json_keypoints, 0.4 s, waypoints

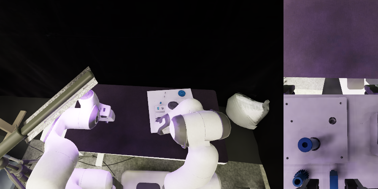R 415 -201 59, 1 0 -100, 7 -100 1, 30. L 328 243 305, 0 1 -100, -5 -100 -1, 78. Camera -102 -42 1215, 56 3 -83, 2 -100 -3
{"right": {"points": [414.6, -200.6, 179.1, 413.6, -176.0, 59.0, 416.9, -226.3, 59.3]}, "left": {"points": [327.7, 242.0, 424.5, 325.5, 194.4, 303.9, 330.3, 292.3, 305.1]}}

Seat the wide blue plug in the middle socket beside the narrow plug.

{"right": {"points": [407.9, -205.6, 178.2, 406.2, -180.2, 58.3, 409.8, -230.0, 58.1]}}
